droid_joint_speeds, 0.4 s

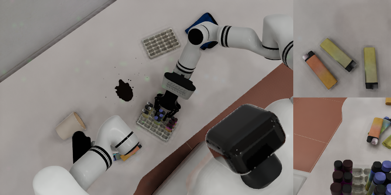R joints 38 106 -125 -47 95 64 -102, 261 -35 21, -16 63 -76, 97 25 0, 26. L joints -63 -89 165 92 -54 -70 -141, 303 195 63, 17 19 -97, 77 -63 1, 36. Camera 117 178 1203, 18 -18 -97, -70 -71 0

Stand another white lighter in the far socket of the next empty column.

[0.00, 0.00, 0.00, 0.00, 0.00, 0.00, 0.00, 0.57, 0.00, -0.12, 0.02, -0.09, 0.12, -0.13, -0.06, 0.41]
